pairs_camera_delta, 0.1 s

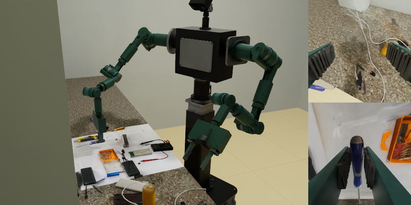R -324 225 1807, 1 94 35, 39 32 -86, 19. L 158 233 1172, -54 81 -23, -69 -26 68, 80. Base. Camera 886, 0 -94 -34

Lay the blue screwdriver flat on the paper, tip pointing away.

R: position x=-2 y=+6 z=+1 rotation rx=-0.5 ry=+0.5 rz=+0.1 grip=-19 | L: rotation rx=+0.0 ry=+0.0 rz=+0.1 | base forward=+0 left=+0 turn_left=+0.0
